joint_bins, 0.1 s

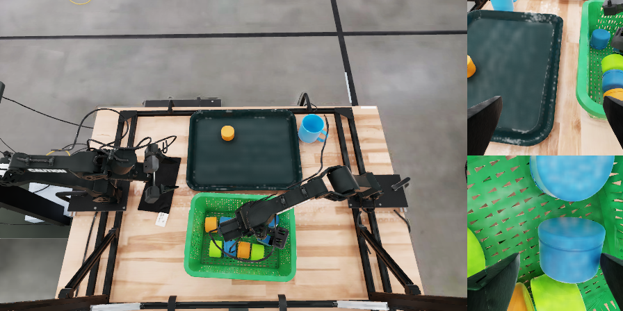R joints 20 131 107 -74 -9 132, -156 -83 53, -10 -19 -98, -40 -89 22, 62. L joints 1 36 29 -25 -6 -3, 18 201 197, 10 -83 -54, -99 -12 0, 80. Camera -301 4 1036, 42 1 -91, -1 -100 -1

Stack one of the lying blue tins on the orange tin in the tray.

127 130 132 126 128 127 198 128 128 128 128 128 128 255
